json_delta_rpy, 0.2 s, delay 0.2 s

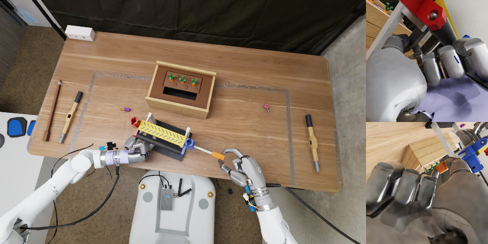R 409 -186 163, 29 80 -53, -93 36 4, 17, tips -60 -147 228, -57 -174 229, -30 -142 132, -10 -145 128, 10 -152 121. L 504 105 116, 90 -36 26, -38 -92 3, 5, tips -50 165 210, -50 180 213, -24 158 120, -4 160 116, 15 166 107. Camera 337 -46 882, 26 2 -96, 8 -100 0

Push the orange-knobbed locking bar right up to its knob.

{"right": {"position": {"x": 3.9, "y": 14.5, "z": 0.0}, "rotation": {"roll": -0.1, "pitch": -0.5, "yaw": 0.0}, "grip": 0.00}, "left": {"grip": 0.00}}
